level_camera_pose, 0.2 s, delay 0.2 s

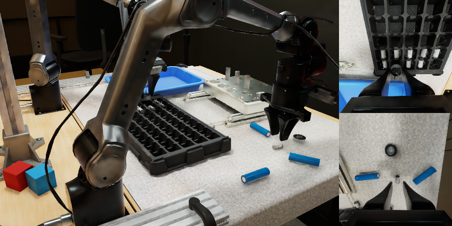R 267 333 643, 2 100 -1, 38 -1 -93, 25. L -74 317 885, 1 100 2, -86 2 -50, 27. Camera 375, 0 40 92, 100 0 0
R567583411502600499538499407025 L482579471501600502414502450027

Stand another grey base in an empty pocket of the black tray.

R567583411502600500536499407026 L482579471501600502413502450020
